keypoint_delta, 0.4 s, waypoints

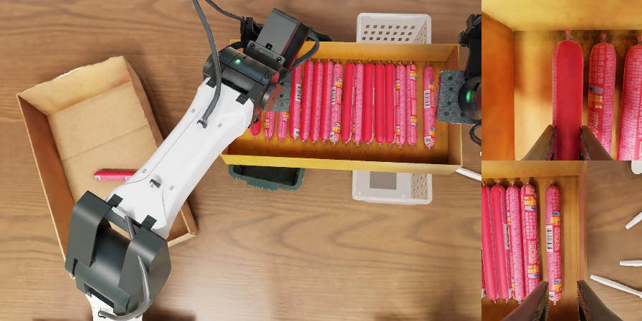R 256 677 237, 2 94 33, 100 1 -8, 20. L -38 748 290, -3 93 36, 100 6 -7, 16. Camera 875, -9 97 22, 100 9 0

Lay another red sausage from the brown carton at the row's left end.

R500500500505500500496500500 L504514500493501499504501498
